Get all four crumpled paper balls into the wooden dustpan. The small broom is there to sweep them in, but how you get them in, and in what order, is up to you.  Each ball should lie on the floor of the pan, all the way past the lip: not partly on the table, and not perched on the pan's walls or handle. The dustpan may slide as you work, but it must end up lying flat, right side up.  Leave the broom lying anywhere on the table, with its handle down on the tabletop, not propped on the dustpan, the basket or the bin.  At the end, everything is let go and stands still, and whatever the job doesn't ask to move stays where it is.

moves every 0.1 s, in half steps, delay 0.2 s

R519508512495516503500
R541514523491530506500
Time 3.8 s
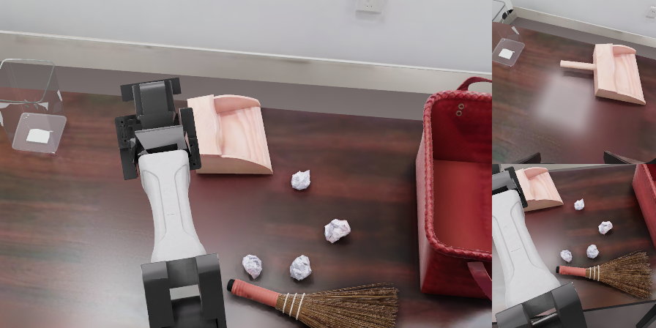C549 R468747465486568572598498521075

R574530539483556513500
R597548550475574517500
R608560553470586520495
R610558552470590520495
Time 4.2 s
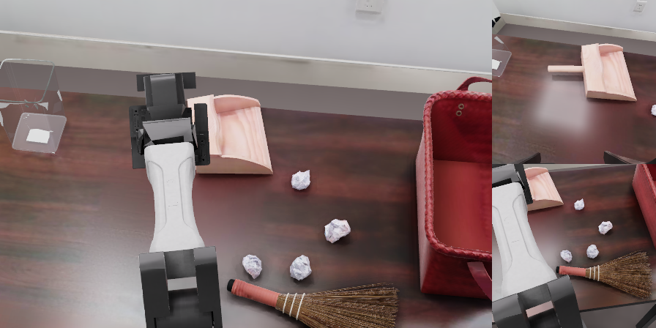C549 R475747470494570571600502506075

R608554553472592521495
R609552555474594521500
R608558553476596520500
R606562553476596519500
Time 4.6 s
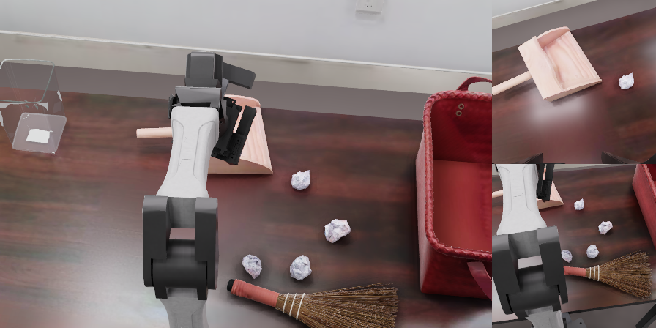C549 R493754479516581556592509461067

R604570550476596519500
R602576552478596518500
R597584550478596518500
R591590549479594516500
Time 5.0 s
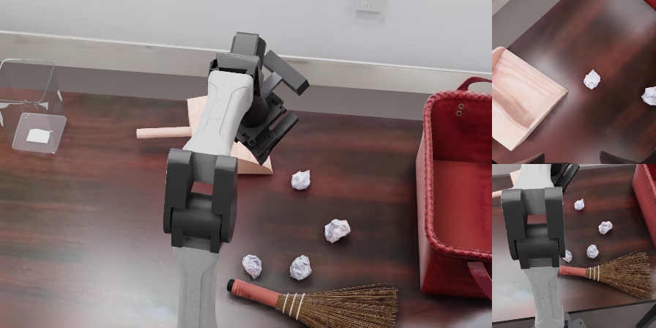C549 R509762487529590532563507423065

R572582539485578512500
R554570532489564507500
R531546517493542504500
R517530510496524501500
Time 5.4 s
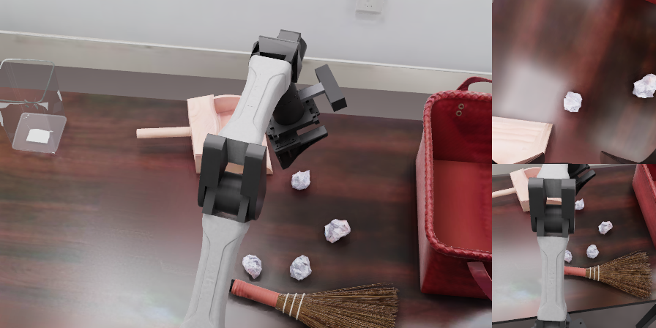C549 R523773494530595507525500403065

R508524500494514501500
R507528494492510502500
R506530492490508502500
R508530490488506503500
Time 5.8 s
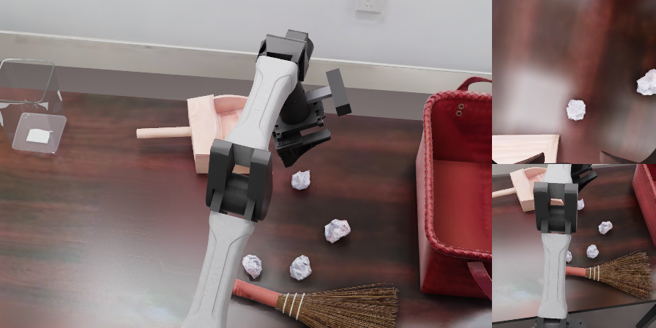C549 R525774497530595506514502401065

R508528492490504501500
R507520494492502500500
R503510497
hold
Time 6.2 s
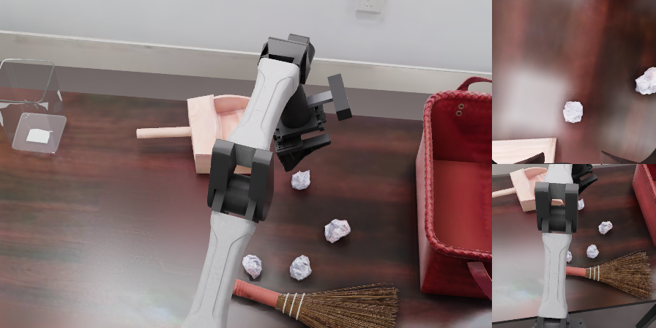C549 R525777496530595503511499401065

hold
hold
R505510497500500500496
R513520495
R522550490498500500495
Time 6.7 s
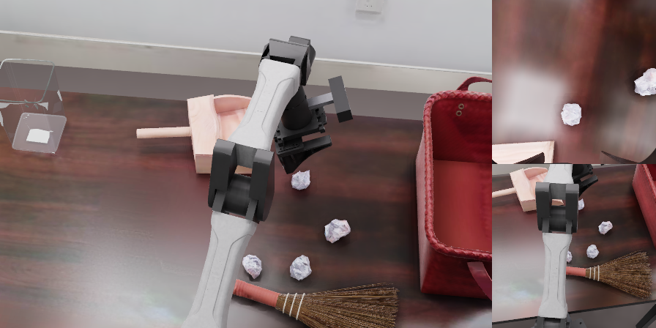C549 R526778496530595502511498401065

R529556491500498500495
R526550489500498500495
R520542489
R511526493500494500495
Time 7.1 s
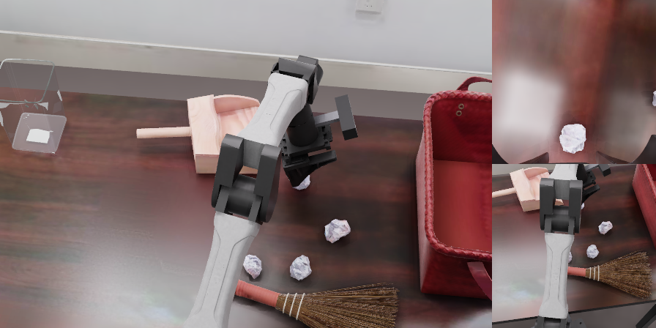C549 R530791496530596499509496400054

R502518491499494502495
R500506492498494500495
R501500496500496500495
R499500496500496500495
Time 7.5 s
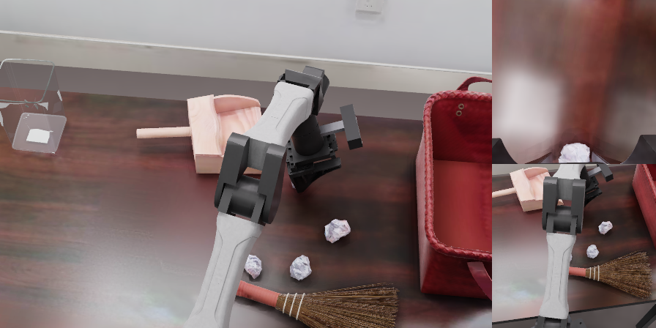C549 R532796497530596501509498400047

R499500494498498500495
R499500494498498500495
R499500494500498500495
R499500494500496500495
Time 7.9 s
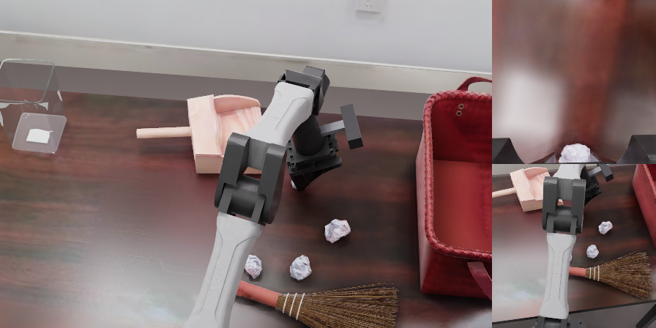C549 R532796497530595501510499400037

R499500494498496500495
R499500488496498499495
R499500488496498499495
R499500490496498499495
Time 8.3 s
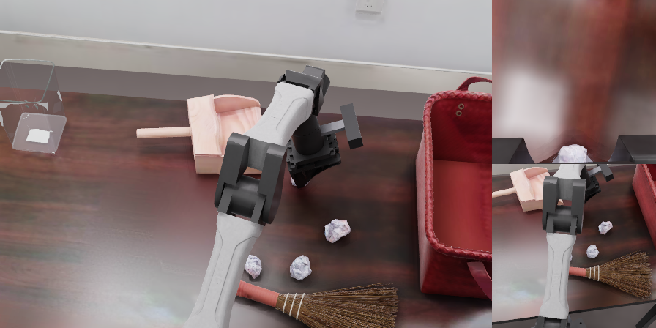C549 R532796498530595503510500400029

R498500490496498499495
R498500492496498501495
R498500492498498500495
R499500494498498500495
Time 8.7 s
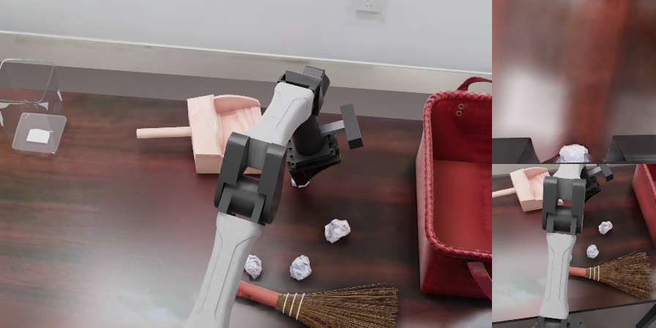C549 R533796497530595503510500401023

R499500494498498500495
R499500496498498500508
R499500496
R499500496
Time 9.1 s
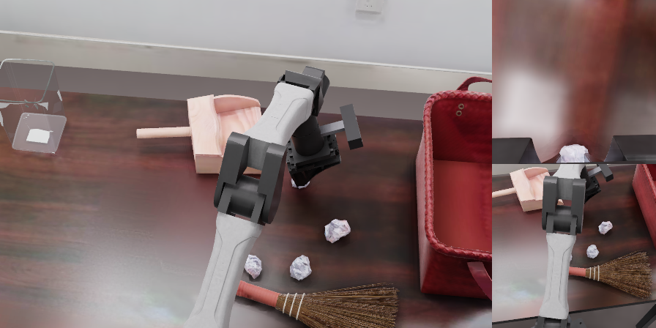C549 R532796497530595502510499401023

hold
R499480504
R499460511502498500500
R487432545516496504500
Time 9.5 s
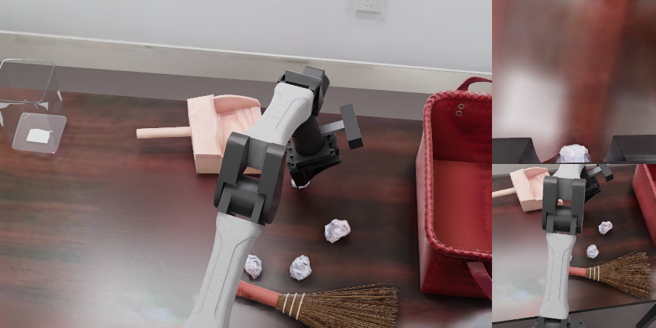C549 R532796496530595501511498401023

R479416586532494511500
R445446617546490519500
R448484602540492519500
R449508567523494517500
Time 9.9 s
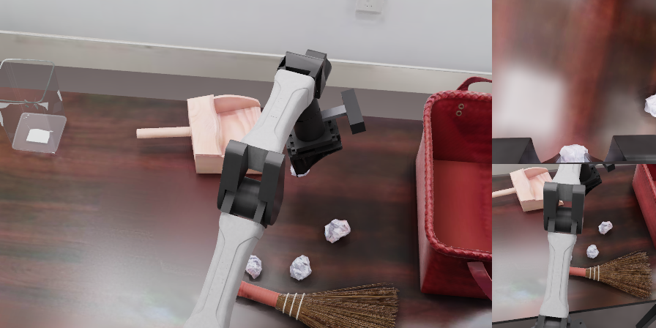C549 R532784498528596503513500401023

R460512539514496513500
R473502534513498509500
R481496532512500507500
R483496531512500505500
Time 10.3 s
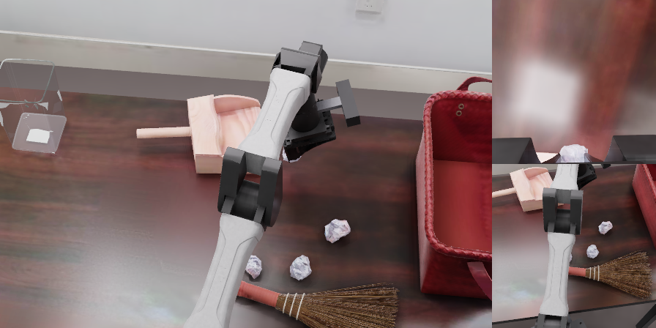C549 R528785504522597512516509402023

R484498525509500504500
R486502518507500502500
R490502511
R497500505
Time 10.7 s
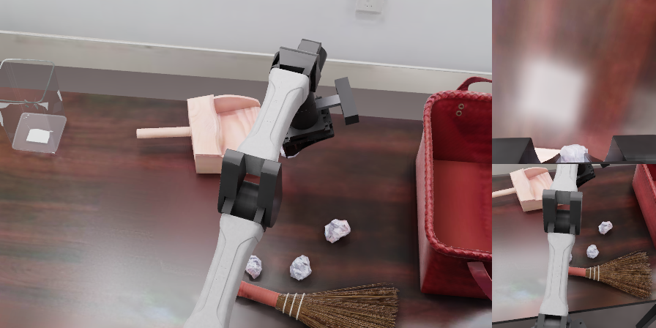C549 R526784507521596516516513402023

hold
R504500501
hold
hold
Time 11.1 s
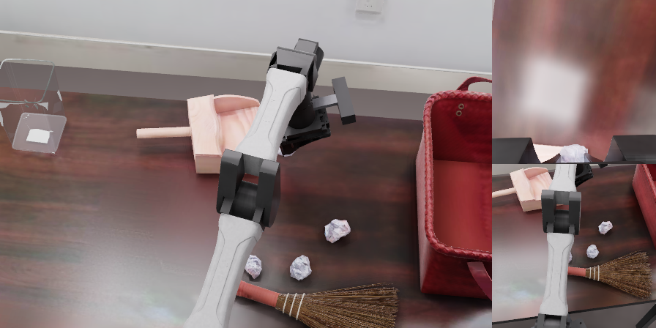C549 R525784508520596517516514402023

R503500497
R501500498
R501500496
R500500494
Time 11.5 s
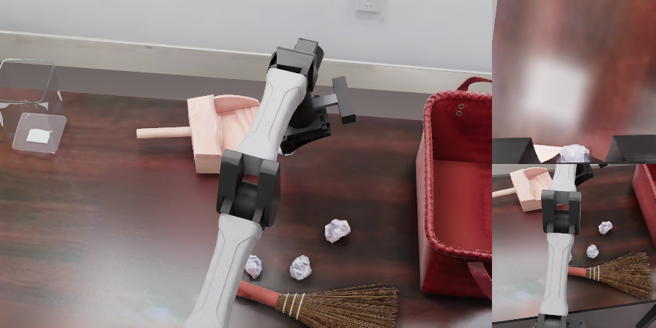C549 R525784509520596518516515402023

R499498490
R501480496
R502466501506500499500
R503462503508500498500
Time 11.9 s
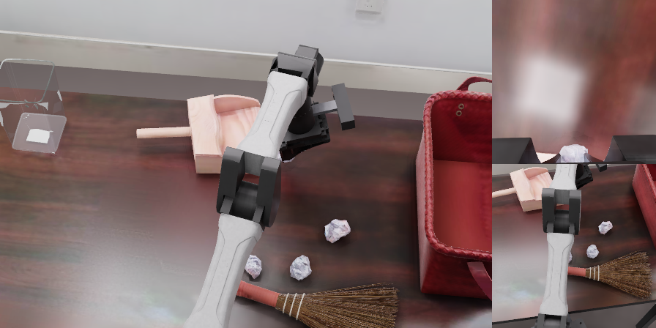C549 R525789508519597514516512402023

R501472504506500499500
R501482506
R503490503
hold
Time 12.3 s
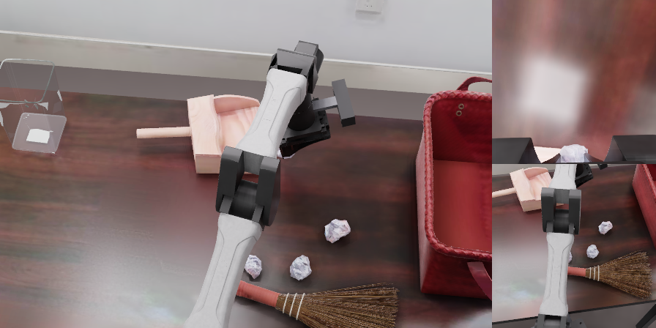C549 R525785508520597516516514402023

R500508500
R498514499
R500514498
R500516500
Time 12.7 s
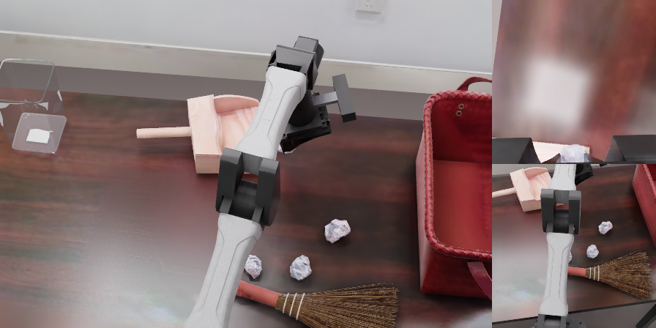C549 R525782509520596519516516403023

R500520498
R500522498
R500524498
R500522498
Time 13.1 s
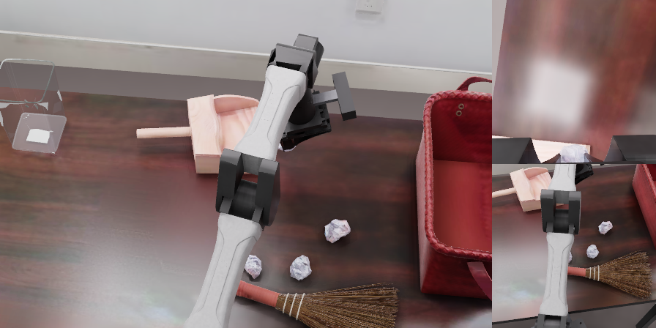C549 R525781509521596520516516403023

R500514498
hold
hold
hold
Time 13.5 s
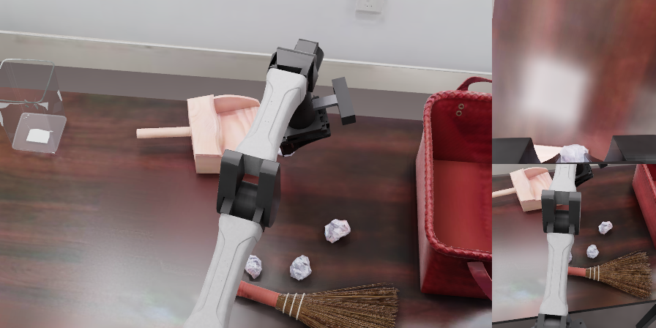C549 R525785508520597517516514402023

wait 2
R486494510507500502500
R472490520511498503500
R441494552523496509500
R407500573533494514500
R380490578536492520500
R370474581539492523500
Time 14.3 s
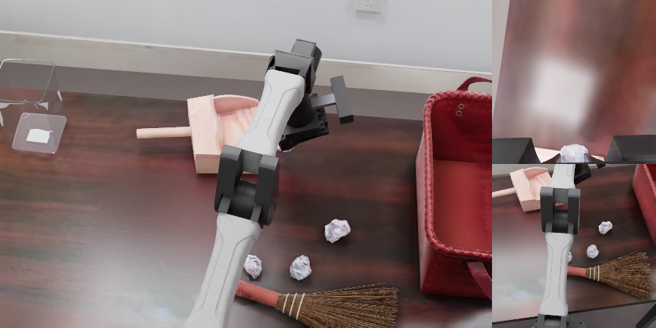C549 R523788515519595525516522404023

R395474574532496521500
R418484560521498517500
R442500546513502511500
R457520540510504506500
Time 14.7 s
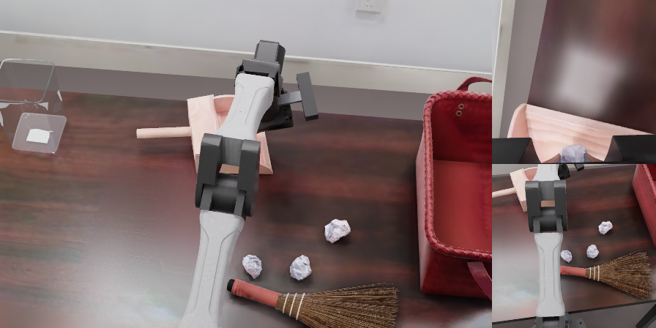C549 R505790529510590543519540411023

R459534519
R462532506
R474526496
R485526489492502502500
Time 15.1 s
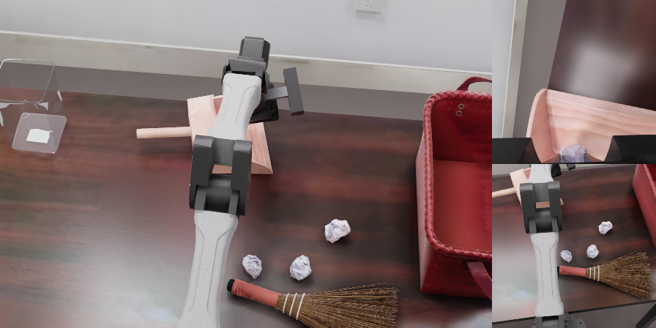C549 R498790536507587549518547414023

R496518491494502501500
R496514493
R499514494
R499514494
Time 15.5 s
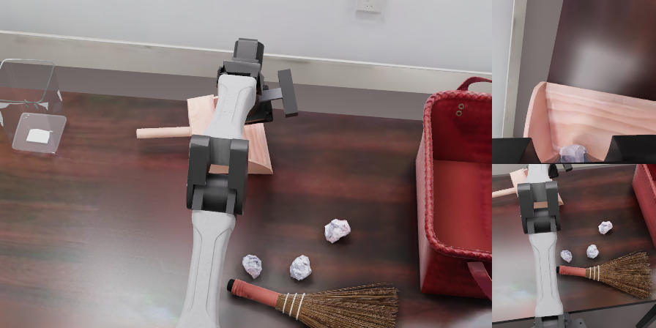C549 R496791536507587549518547413023

R498514492
R498514492
R497510495
hold
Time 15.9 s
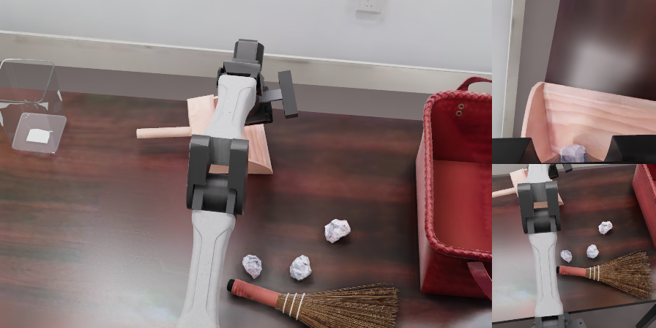C549 R496792535506588547517546413023

hold
hold
hold
hold
hold
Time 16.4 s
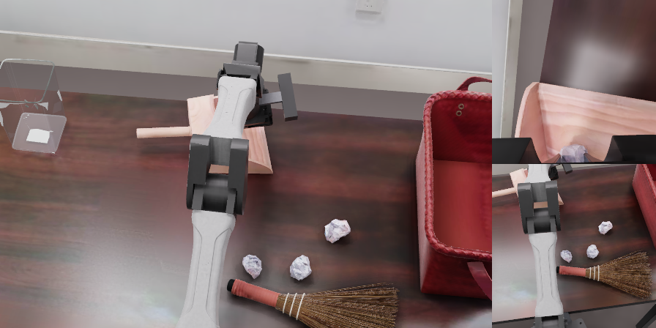C549 R496793535506588547516546413023

R498498500500500500523
R498496500500500500523
R500498498498500499513
R502504493493498498500
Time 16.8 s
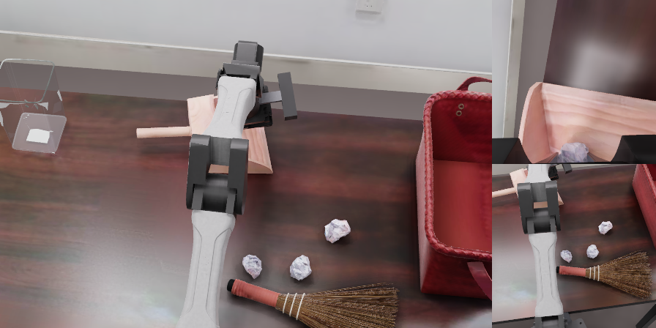C549 R495792536506587549516548413040

R501484481
R502466477
R516436450
R529408429
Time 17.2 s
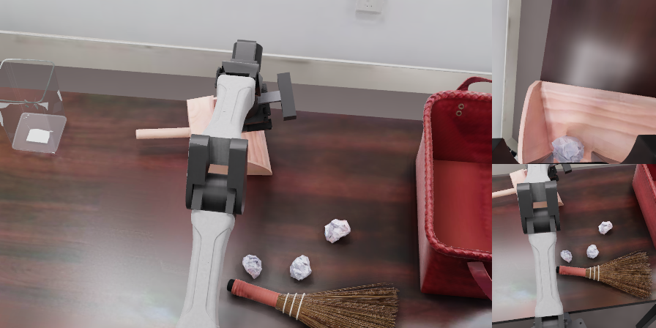C549 R495792534506588546515545412044

R557400409501484487500
R584400400501470481500
R610420387498458476505
R617446375491450473505
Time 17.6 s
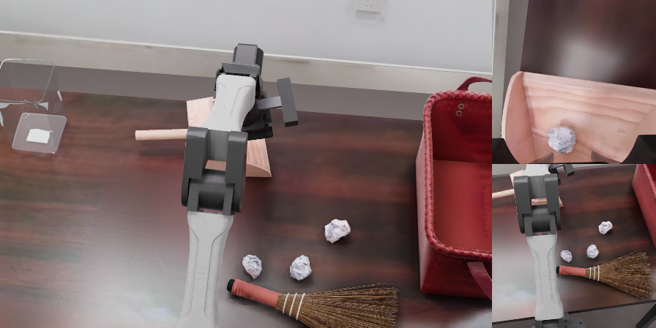C549 R496786521506591541519539410044

R609464369487444472508
R601468369487440472506
R599464371489438474510
R601460371489436474506
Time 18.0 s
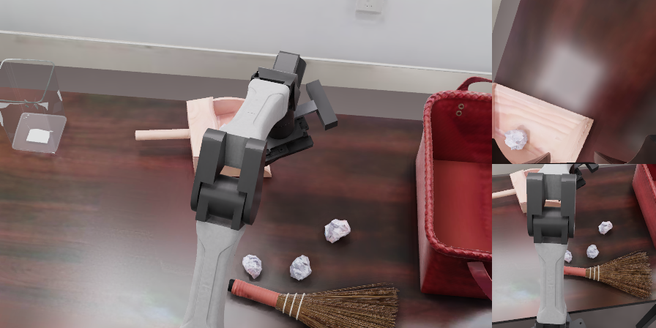C549 R514782501509594534540528413054

R604458372489436472507
R602462373489436472500
R594466381489438472500
R587468389489442474500
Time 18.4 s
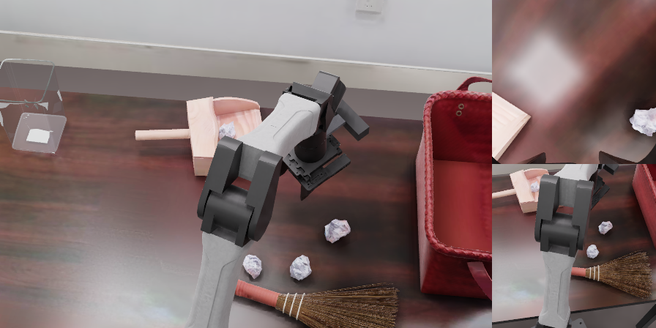C549 R529780479510596527564515425063

R569470416492452477500
R555470439495460481500
R535472466498472486500
R522472482501482489500
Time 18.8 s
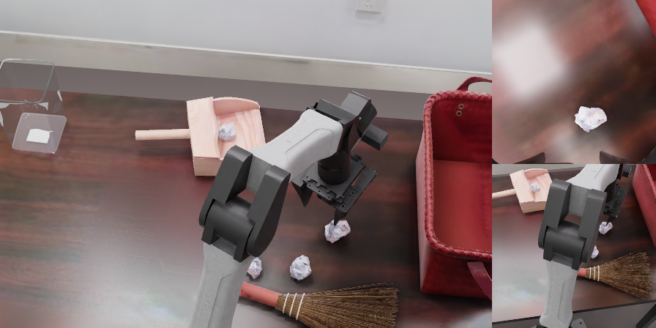C549 R540779463512596524581505442064

R518472489502492493500
R516472490502496493500
R516472492505498495500
R517472494505498495500
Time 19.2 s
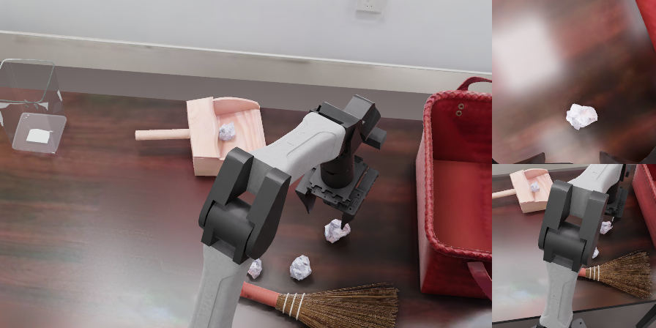C549 R541779461512597523586502450064

R515474494505500495500
R510480499
R505486505
R505492505
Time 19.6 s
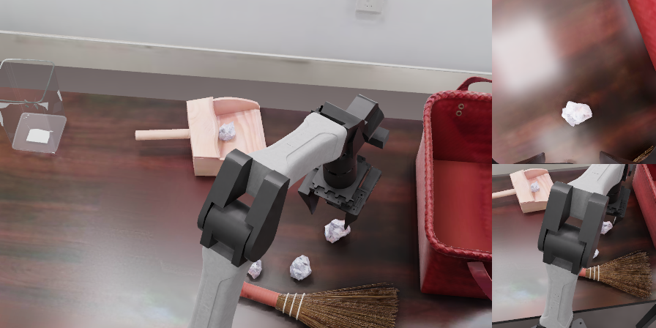C549 R543777460513596524587501450064

R503494505
R503494505
R503494505
R503494505
R503496503
hold
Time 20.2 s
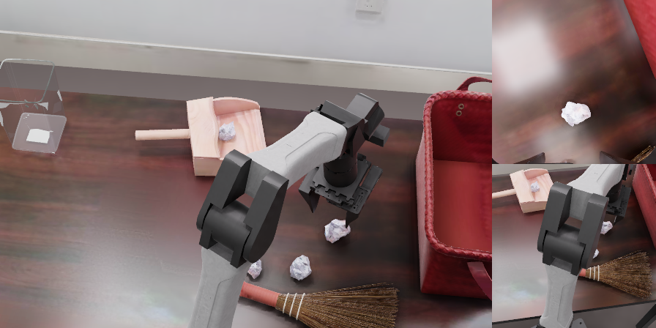C549 R543776460513596525587501450064

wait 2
R502526501497500503500
R507552502495500503500
R513584511495500503500
R513616509491500506500
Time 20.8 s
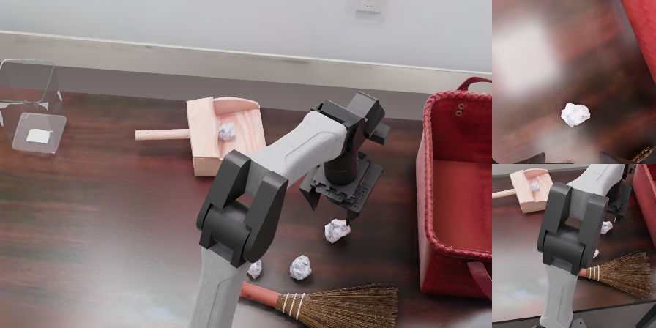C549 R544776461515595526587500450064

R500634498485500512500
R489634488481500515500
R486606487483500513495
R486584487486500512495
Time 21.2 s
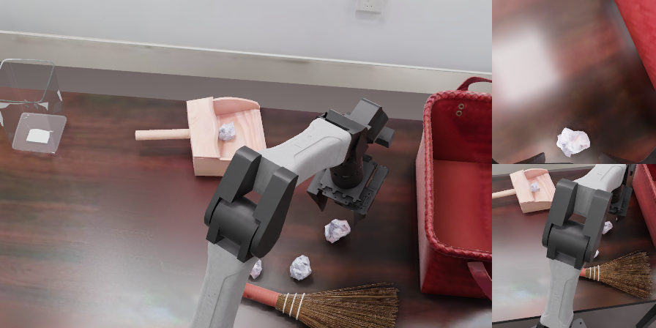C549 R548785466517594529587500450064

R486558487490500509495
R486542487493500506495
R486540485491498506495
R483540484492498508495
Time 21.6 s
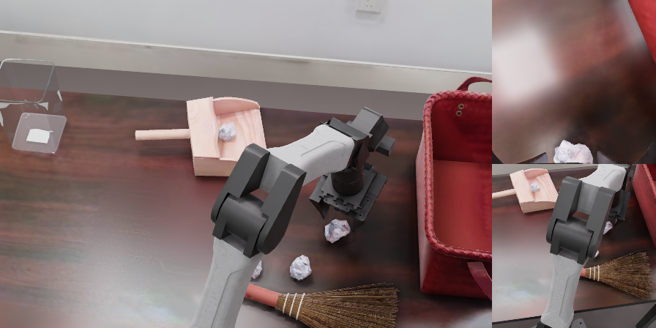C549 R549790467517594528587500450055

R483540482490500509495
R483540482490500509495
R483540484492500508495
R483540482492500508495
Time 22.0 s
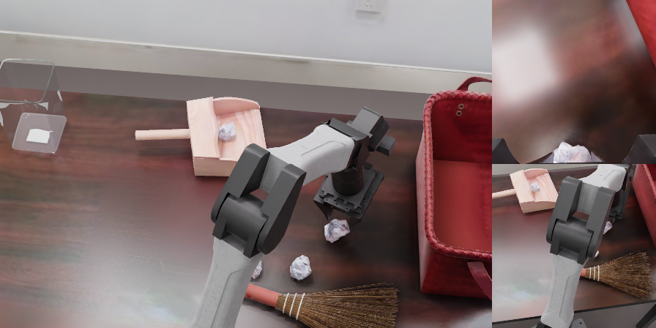C549 R549790467517594529587500450046

R483538484492500508495
R489528490493500506495
R495520497497500503495
R495514497499500502495
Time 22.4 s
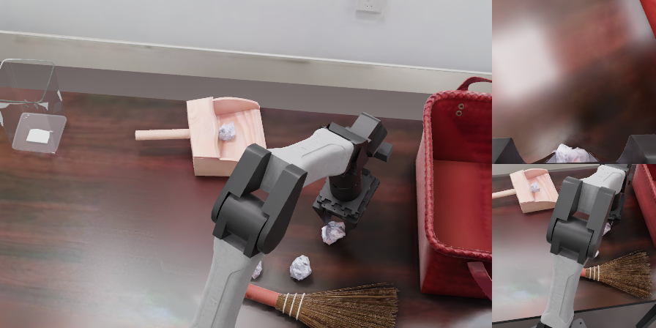C549 R548793465515595526587500450036

R496510499499498502495
R495508497499500502495
R497508497498500500495
R497508497498500500495
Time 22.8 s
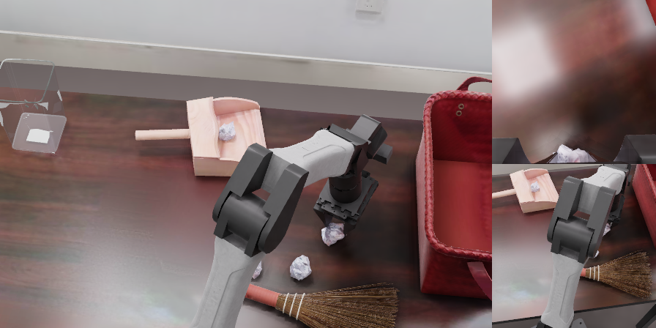C549 R548794465515595526587500450033

R497508497498500500508
R497508497
R497508497
R495508497
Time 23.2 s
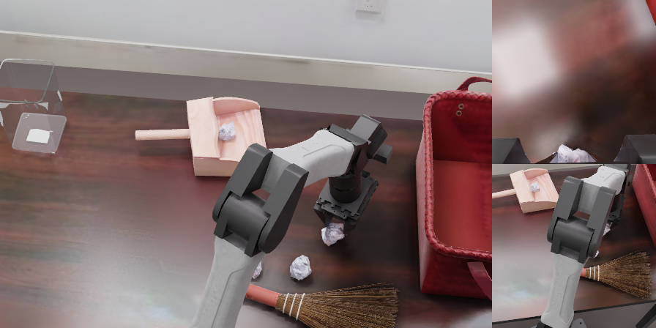C549 R548794465514595526587500450032

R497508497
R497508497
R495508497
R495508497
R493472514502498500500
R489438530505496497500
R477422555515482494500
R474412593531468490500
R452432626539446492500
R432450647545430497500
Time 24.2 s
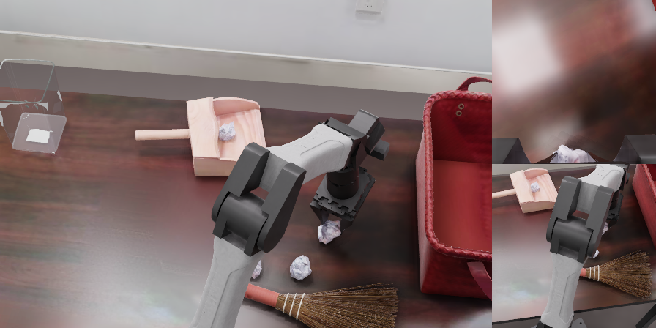C549 R545791467512596525588501453033

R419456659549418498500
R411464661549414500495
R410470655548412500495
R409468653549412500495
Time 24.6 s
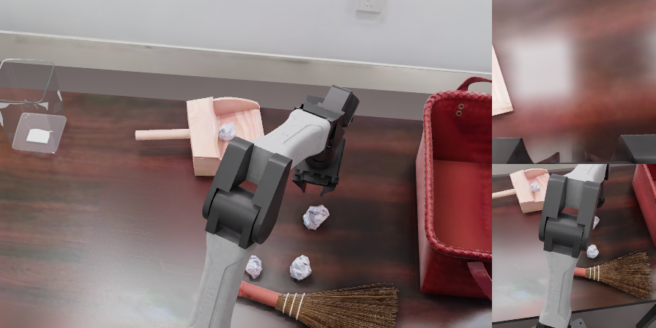C549 R535788487502589546599506484027

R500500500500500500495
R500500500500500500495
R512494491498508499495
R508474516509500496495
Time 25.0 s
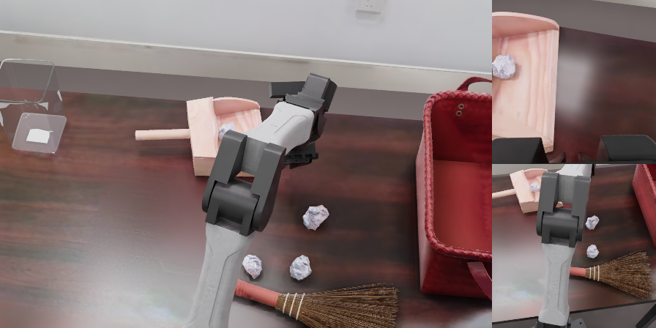C549 R525791501485583555599509513016

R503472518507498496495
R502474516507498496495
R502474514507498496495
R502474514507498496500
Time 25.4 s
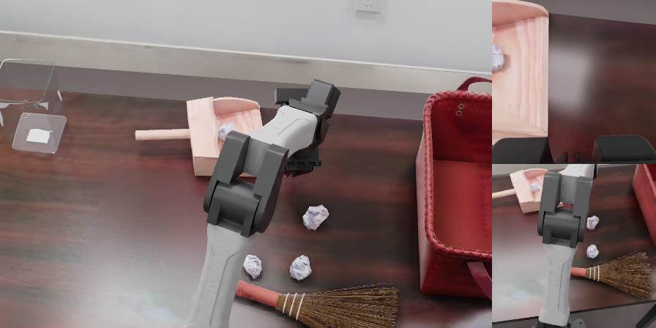C549 R526792499487583553599509511005

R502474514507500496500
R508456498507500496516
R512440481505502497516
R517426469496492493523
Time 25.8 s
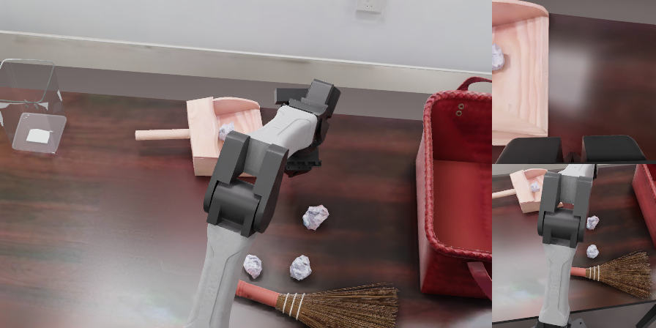C549 R526792499487583553599509511005

R525412467490482486514
R546406447479466474535
R561410425470454464526
R574442409463450462521
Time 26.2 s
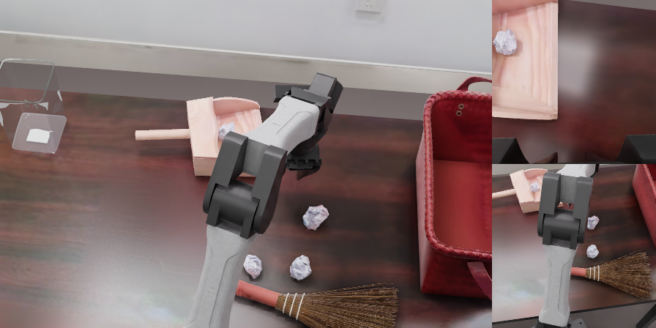C549 R526784492483589543598512515040

R582474407461448460500
R572498426467456467500
R558508444471464476500
R540508469481478484500
